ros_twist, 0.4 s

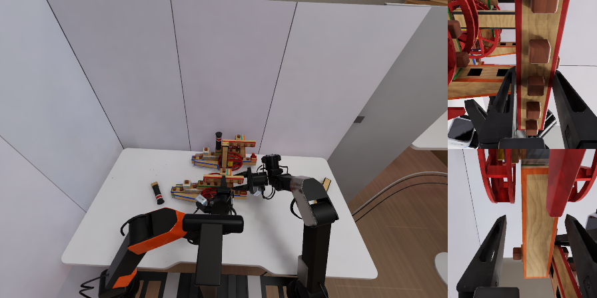R 360 -68 127, -2 97 -24, -100 -1 1, 53. L 325 -22 192, 100 2 -1, 1 1 100, 31. Camera -100 -13 808, 70 -1 -72, 3 -100 4

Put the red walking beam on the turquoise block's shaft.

right_twist: {linear: {x: 0.001, y: -0.106, z: -0.001}, angular: {x: -0.22, y: -0.38, z: -0.15}}
right_gripper: {position: 0.059}
left_twist: {linear: {x: 0.001, y: 0.000, z: -0.001}, angular: {x: 0.01, y: 0.00, z: -0.01}}
left_gripper: {position: 0.054}
